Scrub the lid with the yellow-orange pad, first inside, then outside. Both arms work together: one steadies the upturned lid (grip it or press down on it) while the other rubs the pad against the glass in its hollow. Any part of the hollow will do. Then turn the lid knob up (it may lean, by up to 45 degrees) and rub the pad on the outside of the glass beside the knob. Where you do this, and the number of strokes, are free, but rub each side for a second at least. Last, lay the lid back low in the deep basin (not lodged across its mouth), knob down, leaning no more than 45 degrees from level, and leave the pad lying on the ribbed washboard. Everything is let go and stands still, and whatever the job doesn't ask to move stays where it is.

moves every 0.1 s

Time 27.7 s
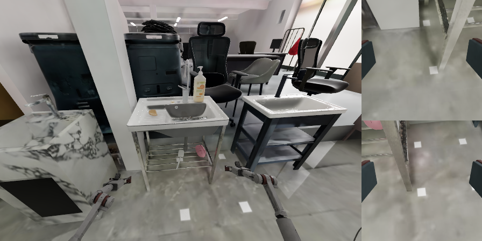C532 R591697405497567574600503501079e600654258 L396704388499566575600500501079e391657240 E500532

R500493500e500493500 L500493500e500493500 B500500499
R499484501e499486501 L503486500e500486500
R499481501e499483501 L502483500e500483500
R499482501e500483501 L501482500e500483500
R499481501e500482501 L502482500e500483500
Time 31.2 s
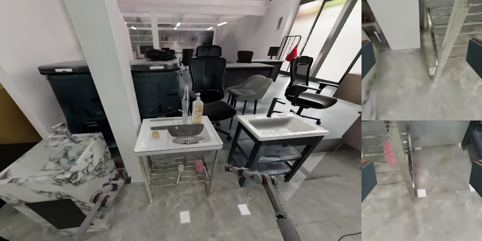C531 R595695405497567574600503501079e604653258 L400703388499566575600500501079e395655239 E500532

R499481501e499483501 L501483500e500483500
R499481501e500482501 L501483500e500482500
R499481501e500482500 L501483500e500482500
R499482500e499482500 L501482500e500482500
R499482501e499483500 L501483500e500483500
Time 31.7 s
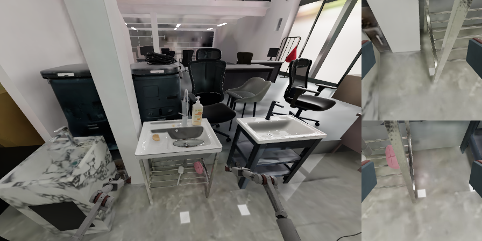C532 R594696401498567574600503501079e602654254 L398703385499566575600500501079e393656237 E500532

R499481501e500483501 L500482500e500483500
R499481501e500483501 L501482500e500483500
R499481501e499482500 L501482500e500482500
R499482501e499482500 L501483500e500482500
R499481501e500483500 L500483500e500483500
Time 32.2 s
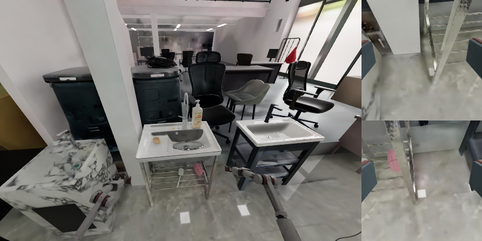C532 R594699403497567574600503502079e604657256 L399707384499566575600500502079e395659236 E500532

R499481500e500483500 L500483500e500483500
R499482500e499482500 L501482500e500482500
R499482501e499482501 L501482500e500482500
R498481501e500483501 L501483499e500483500
R499481501e500483501 L500483500e500483500
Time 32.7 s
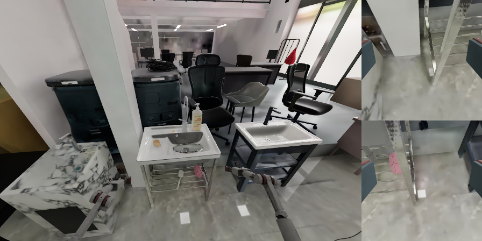C531 R598698408497567574600503502079e608656261 L403705389499566575600500502079e399658241 E500532

R499482501e499482500 L500482500e500482500
R499486501e499486500 L501486500e500486500
R499492501e500494500 L501494500e500494500
R499497501e500497500 Le500497500
Re499497500 Le500497500
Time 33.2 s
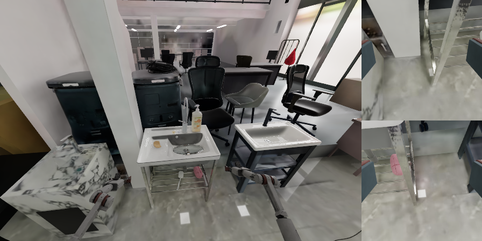C532 R600701403498567574600503501079e608659256 L404708387499566575600500501079e399661239 E500532

Re499497500 Le500497500
R499498501e499497500 Le501497500
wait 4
E500601
E500601
E500554
E500511
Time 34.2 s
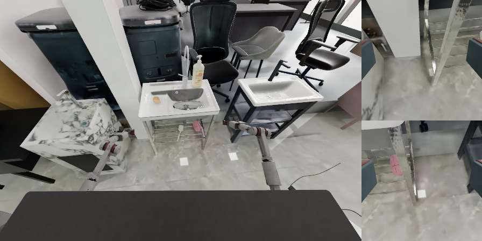C552 R596695401498567574600503501079e604653254 L400702384499566575600500501079e395655236 E500552

hold
hold
R497497493501493499500 L505496498498504502500
R493494487501486497500 L511492497497508503500
R492492479502479495500 L518487496495513505500
R489489473503472494500 L523483494494517506500
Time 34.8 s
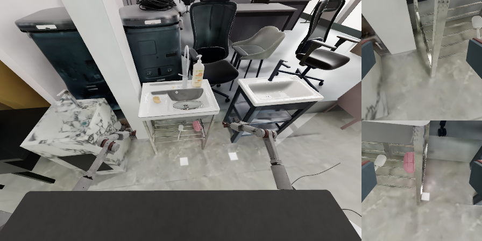C552 R590690394480565573596498527079e617651249 L406699382507572570599505485079e386653240 E500552

R490490470503470493500 L524480496494518506500
R490489471503471493500 L524481495493518507500
R490489471503471494500 L524480496494518507500
R490489471503471494500 L524481496494518507500
R490488472503471493500 L524481495494518507500
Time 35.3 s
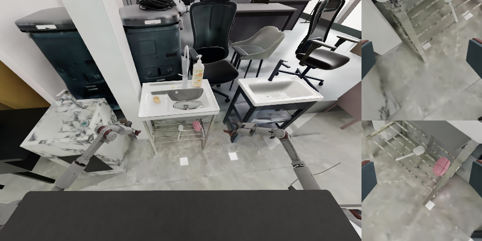C552 R582684377449565556563484576079e640643247 L420690378519582554586512451079e372647257 E500552

R489487472503471494500 L524481496494518507500
R488487473503471494500 L524481496493518507500
R488487473503470494500 L524480496494518506500
R488486474504471494500 L524480497494518506500
R488486474504471494500 L524481496493518507500
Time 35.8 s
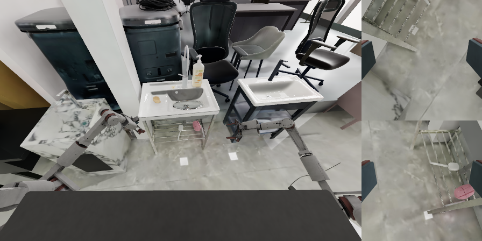C552 R575677361432569525508474596079e647636257 L433681374524591534562513422079e369637278 E500552

R487487473503470494500 L525480496494518507500
R487486474503471494500 L525480496494518506500
R487486474504471494500 L525480496494518506500
R487486474504470494500 L524480496494517507500
R490489480502477495500 L520485497495513505500
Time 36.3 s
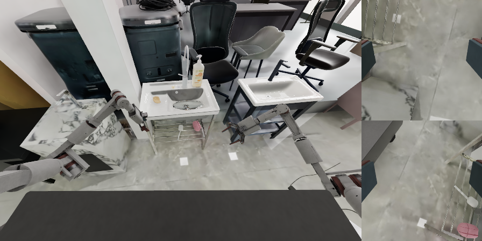C552 R569671345437577491453471583079e647631272 L446671371520597514531507405079e376626298 E500552

R492491486502484497500 L515488499496510503500
R495495493501492499500 L508494500498505502500
R498499500 L502497501
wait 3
B505499501
B510499501
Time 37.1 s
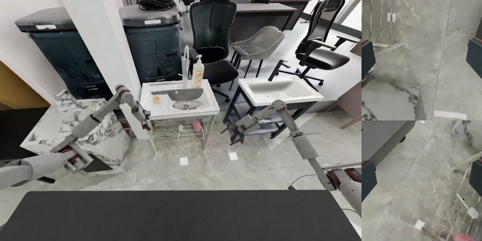C552 R567669343439578485444471578079e645630277 L449669371519598510525505403079e379623303 E500552

B515498501
B518498501
B519497502
B519497502
B519497502
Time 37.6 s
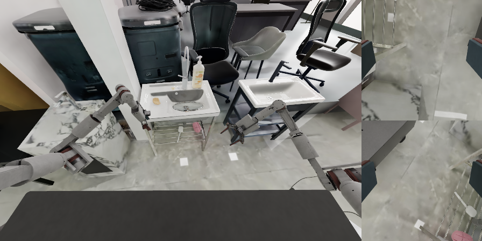C551 R567665350439578485444471578079e644626283 L448665378519598510524505403079e379618310 E500552

B519497502
B519497502
B519497502
B519497502
B519497502
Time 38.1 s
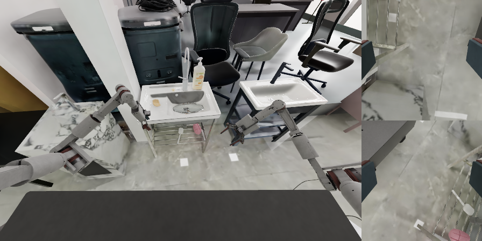C552 R568671346439578485443471577079e646632280 L449671373519598510525505403079e380625304 E500552

B519497502
B519497502
B519497502
B519497502
B519497502
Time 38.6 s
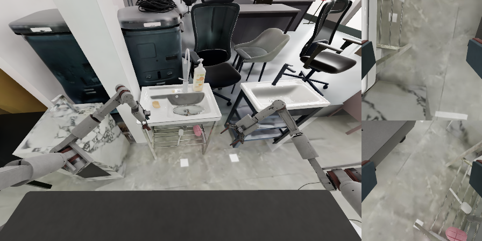C551 R567661344439578485444471578079e645622278 L449661372519598510525505403079e379615304 E500552

B519497502
B519497502
B519497502
B519497503
B519497503
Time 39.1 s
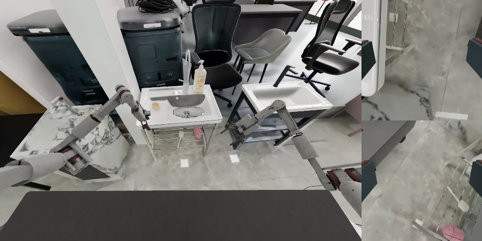C551 R567667345439578485443471577079e646628280 L449667372519598510526505403079e380621304 E500552

B519497502
B519497502
B519497502
B519497502
B518497502
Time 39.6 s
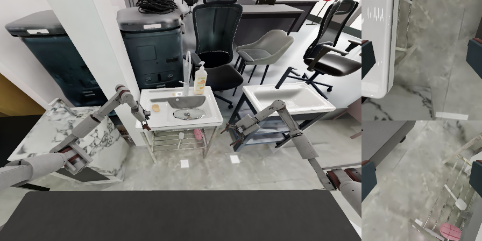C552 R564671343439578485443471577079e643632278 L446671370519598510526505403079e377624301 E500552

B518497502
B518497502
B519497503
B519497503
B519497502
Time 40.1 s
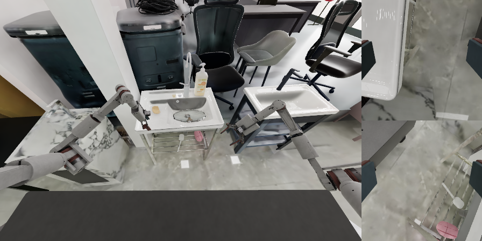C551 R566668345439578486444471578079e643628278 L448667374519598510524505403079e378621306 E500552

B519497502
B519497502
B519497502
B519496502
B519496502
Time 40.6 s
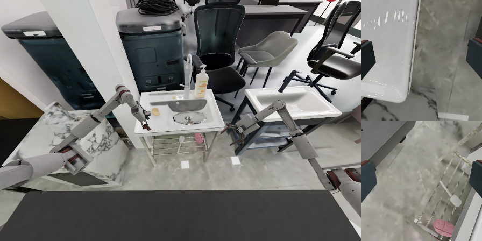C551 R567668344439578485444471578079e645629278 L449668373519598510524505403079e379622305 E500552

B519497503
B519497502
B519497502
B519497502
B519497502
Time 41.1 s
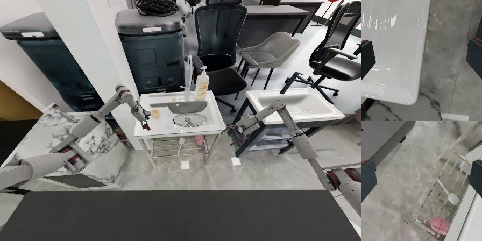C551 R564668346439578485444471578079e642628280 L445667374519598510525505403079e376621306 E500552

B519497503
B519497502
B519497502
B519497502
B519497502
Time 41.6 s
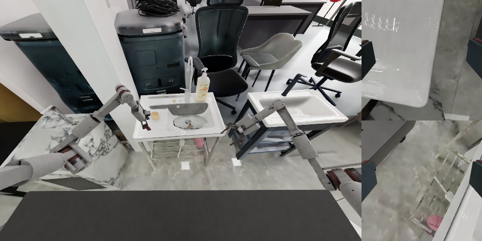C552 R568668343439578485443471577079e647629278 L449668370519598510526505404079e381622301 E500552

B519497502
B519497502
B519497503
B519497502
B519497502
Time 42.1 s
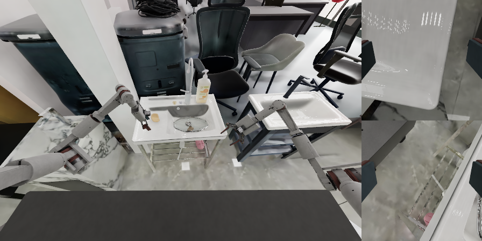C552 R566668346440578484443471577079e645628281 L448667373519598510526505404079e379621304 E500552

B519497502
B519497502
B518497502
B518497502
B518497503
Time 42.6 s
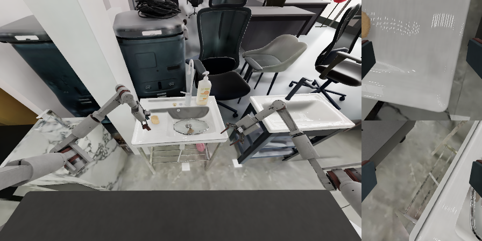C551 R571670344439578485444471577079e649631278 L452670372519598510525505403079e383623304 E500552

B519497503
B519496502
B519496502
B519497502
B519497502
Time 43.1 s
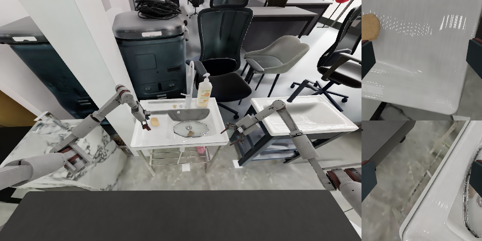C551 R570667349439578485444471578079e648628282 L451667377519598510524505403079e382620309 E500552

B519497502
B519497502
B519497502
B519497503
B519497502
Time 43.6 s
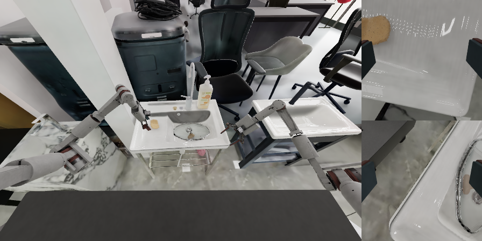C552 R568668344439578485444471578079e646628278 L449667372519598510525505403079e380621304 E500552

B519497502
B519497502
B519497502
B519497503
B519497503
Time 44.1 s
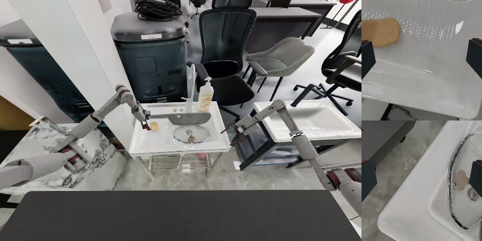C551 R566667344439578486445471578079e644627277 L448666373519598510524505403079e378620306 E500552

B519497502
B519497502
B519497502
B519497502
B519497502
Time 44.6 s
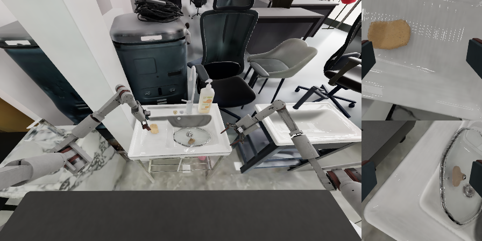C552 R568667344439578485444471578079e646627278 L450666372519598510525505403079e380620305 E500552

B519496502
B519496502
B518496502
B519497502
B519497502
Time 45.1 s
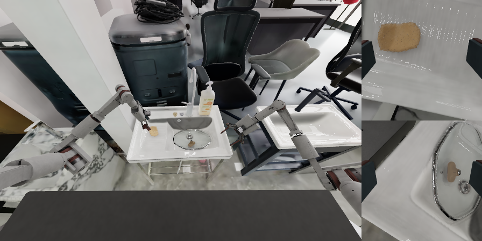C552 R568668345439578485444471577079e646628279 L449667372519598510525505403079e380621304 E500552

B519497503
B519497503
B519497502
B519497502
B519497502
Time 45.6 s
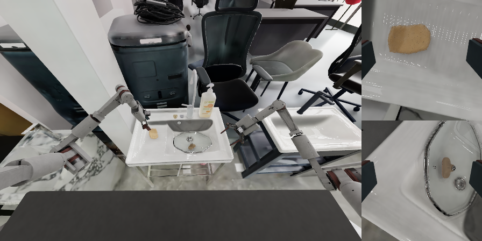C552 R570666346439578485443471577079e649627280 L452666373519598510525505403079e383619304 E500552

B519497502
B514498502
B509498501
hold
hold
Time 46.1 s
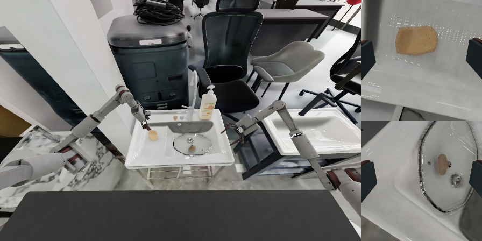C552 R567668342439578485444471578079e645628276 L449668370519598510525505403079e379621303 E500552

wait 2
R497507500502500498491 L500509504498501502495
R494515501504501496491 L499517508496503505495
R489525500505502493477 L499528513493504508489
R486532500507502491482 L499535518491505511491
R485534499507502492473 L499536519491505511487
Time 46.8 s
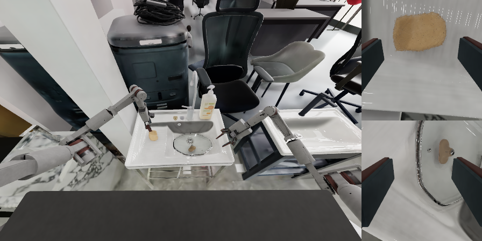C552 R562680344449586496443469576050e643632273 L447682376505600497518496402065e390616310 E500552

R485534499507503492483 L499536519491505511492
R488527499505502493482 L499528514493504509491
R491519499503501495491 L501519510495502506495
R495509499502500498495 L501509505497501503500
R498501499 L502500501
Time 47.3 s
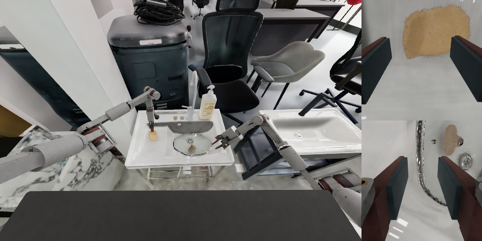C552 R558691344457590503442469576028e640635270 L447694382493599487513488402055e407607318 E500552

hold
hold
hold
R497506500 L499504500
R494512500 L499509499
R490520499 L499515498
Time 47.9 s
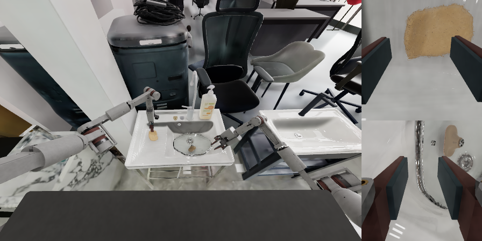C552 R556694344456590504442469576028e638636269 L447696382493599487514488402055e407607318 E500552

R486527499500501499500 L498518498
R487525498 L498518498
R488521498 L499516498
R491517500 L500513498
R493514500 L500510498
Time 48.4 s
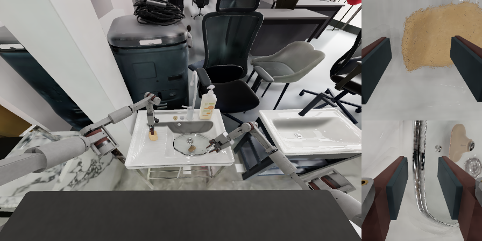C552 R550706344457590504443469576028e633639268 L446704381493599487514488402055e409609317 E500552

R495511500500500500494 L499509498
R495509500500500500494 L499509498
R497504500500500500481 L500508498
R499501499500500500484 L500507499
R500500500500500500484 L500504499500500500488
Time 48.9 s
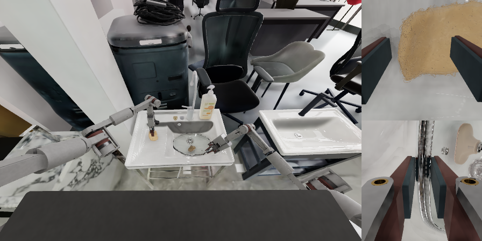C552 R549710343458591504443470576014e632640268 L445708381493599487514488402053e410610317 E500552

R500500500500500500486 L500501499500500500488
R500498502501499500486 L500501499500500500482
R499495503502499500486 L500500500500500500489
R498490505506498501490 L500500500500500500483
R498485508510497502490 L500500500500500500489
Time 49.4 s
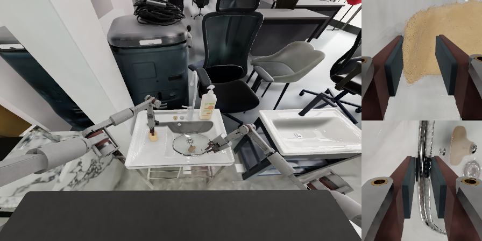C552 R548707344457590508441465573014e633640266 L446709380493599487513488402025e410610316 E500552

R498483509511497503490 L500500500500500500483
R497484509511498504490 L500499500500500500488
R497484508512498505490 L500500500500500500482
R497484508512498506490 L500500500500500500486
R497489506509499505507 L500500500500500500488
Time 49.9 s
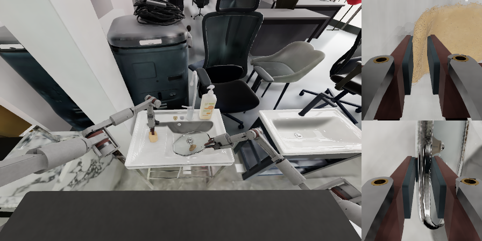C552 R546699349449583524441446561014e638640259 L446709381493599487513488402012e410610316 E500552

R498493503506500504500 L500500500500500500488
R498496503503500504514 L500499500500500500489
R498498503502501503511 L500498500
R496503503502501501506 L500493500
R493507503 L500489500
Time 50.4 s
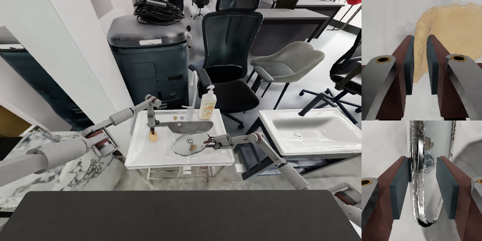C552 R544699351445578530445439557025e638641255 L446707380493599487513488402010e410610316 E500552

R491508504 L500486500500500500490
R491509505 L500484501500500500491
R492509505 L500484501500500500492
R491509505 L500484501500500500494
R493508503500500501493 L500484501501500500495
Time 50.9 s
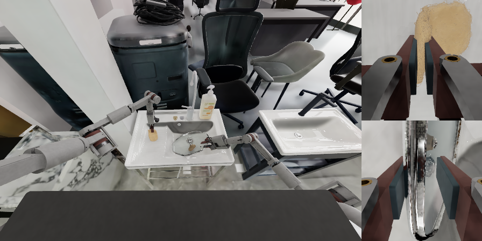C552 R540704353445578530445439557025e634643256 L446699380493599487513488402006e407610317 E500552

R495505502500500501493 L500484501501500500495
R498503501500500500484 L499488501
R500501500500500500488 L500491500
R501500499500499500486 L500495500
R500500499500499500486 L500498501
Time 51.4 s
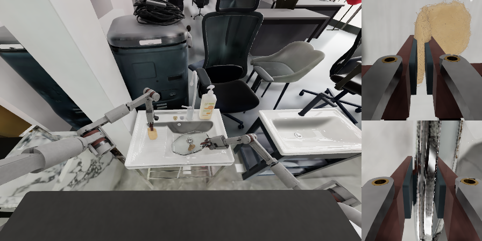C552 R540706354444578530446439558014e634643256 L446695380493599487513488401006e405609317 E500552

R500500500501500500487
hold
hold
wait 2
R500495501 L499498499499496500495
R501490501502499501490 L499497498498492499495
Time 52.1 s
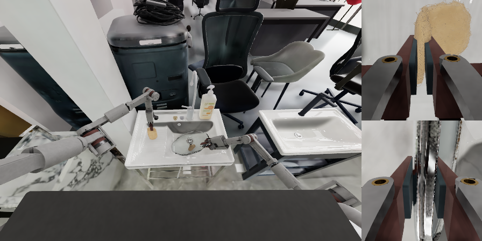C552 R540704353444577530446438557014e634643256 L446694380494599486517487402006e405609317 E500552

R501483502503498503490 L499494497498488498495
R502479502504498503490 L498492496498484497495
R502478502504498503490 L498493496498483497495
R501477503504498504490 L497493495497483497495
R501477503504498503490 L498493495497483497495
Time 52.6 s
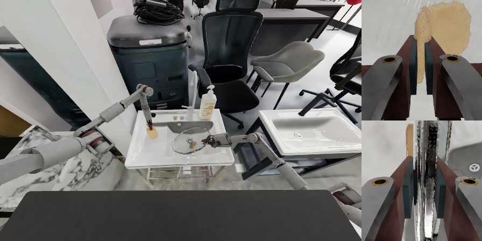C552 R540694354438572533446431549014e638641254 L445689378504598481545482413006e402611316 E500552

R502477503504498503490 L498493496498483497495
R497479501504498503490 L498493496498483497495
R493483499504499503490 L497493496497483497495
R484488495504499503490 L498493496497483497495
R478492492503498502490 L498492496498483497495
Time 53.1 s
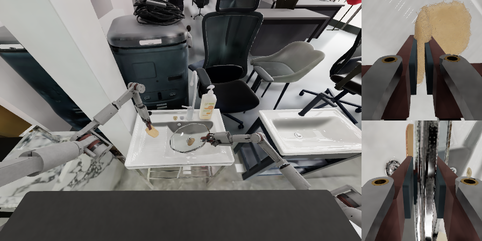C552 R536686353434566535447425541014e639641253 L444685376516597480571475434006e398615312 E500552

R472495489503498502490 L498493495498483497495
R469497488504498502490 L498494495497484498495
R468498487503498502490 L502500497498488498495
R469498488503498502490 L507504498499491498495
R473499490503499502490 L512510498499495499495
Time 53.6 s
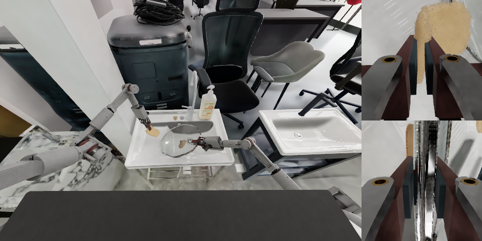C552 R520685347431562537447422533014e632645251 L445685374524595481583470454006e396620308 E500552

R478502492502499502490 L516515499
R485506495 L517516498
R490508498 L517516498
R493510499 L517517499
R494511500 L517517499
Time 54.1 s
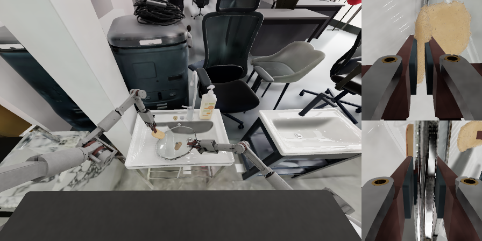C552 R514689346429560537449420532014e628647249 L454694374525595481584470455006e402621308 E500552

R496508501 L514513499
R498506500 L510509499
R499503500 L505505499
hold
hold
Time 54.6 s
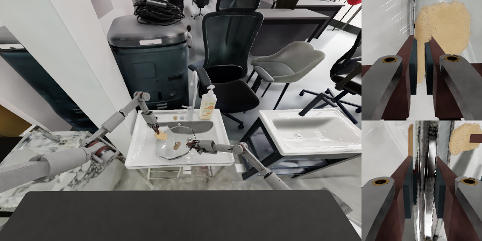C552 R513691346429560538449420532013e627647249 L458697373525595481584469455006e405621308 E500552

hold
L501505499
L502511498
L503515497
L503517497
L502515497
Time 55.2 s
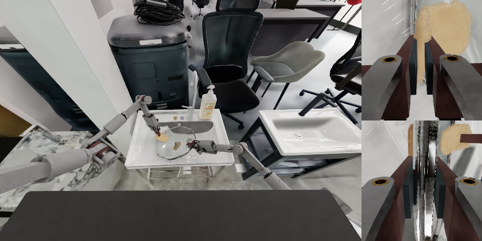C552 R513691346429560537450420533013e627647249 L459704373524595482583470454006e407622307 E500552

L502512498
L502510497
L501508497500500500493
L504503492500500500493
L507500486499500500492
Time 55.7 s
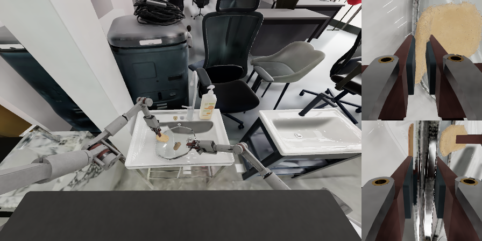C552 R513692346429560537450420533014e627647249 L460706373524596484584471455008e408623306 E500552

L515499484
L522497483
L523497489
L518498496e505497503
L506501504e500492508
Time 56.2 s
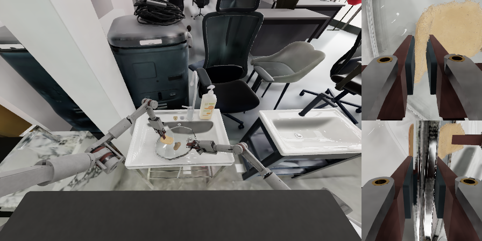C552 R513692346429560537449420533014e628647249 L469705368524595482583470454009e410625304 E500552

L495504510
L485505512
L478506514
L479505508
L481503502
